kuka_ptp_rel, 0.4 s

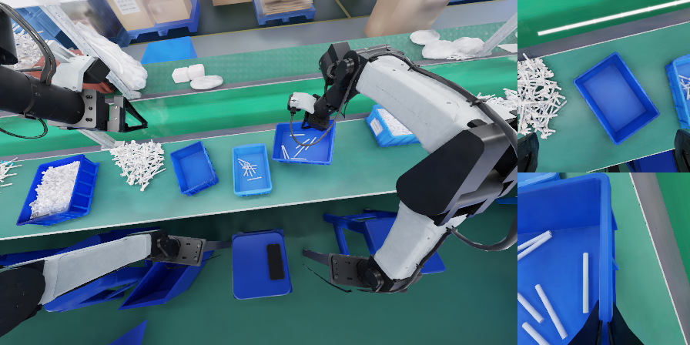R joints 20 123 114 -66 -15 -62, 437 -109 143, 16 34 -93, 98 -14 12, 4. L joints 12 77 98 -85 7 11, 274 347 310, 46 -3 -89, -2 -100 2, 98. Camera 57 -7 562, 41 9 -91, 10 -99 -5

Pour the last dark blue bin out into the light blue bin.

R: PTP_REL {A1 2.27, A2 0.10, A3 1.31, A4 -0.77, A5 2.06, A6 0.37}
R: GRIP(0.0)
L: GRIP(98.2)
